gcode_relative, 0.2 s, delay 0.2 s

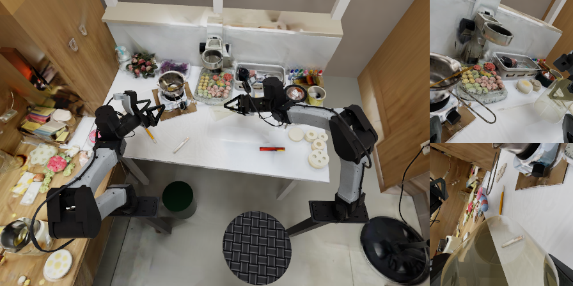R 369 21 165, 13 95 -30, 40 -32 -86, 66. L 323 302 235, 77 -62 -12, -54 -74 40, 92. Camera -192 50 933, 46 3 -89, 3 -100 -2

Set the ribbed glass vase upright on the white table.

T1 G91 G1 X4.1 Y-0.4 Z7.4 A5.3 B1.1 C0.5 S54.6
T2 G91 G1 X6.4 Y-23.7 Z-4.1 A-1.6 B0.3 C-5.1 S91.6
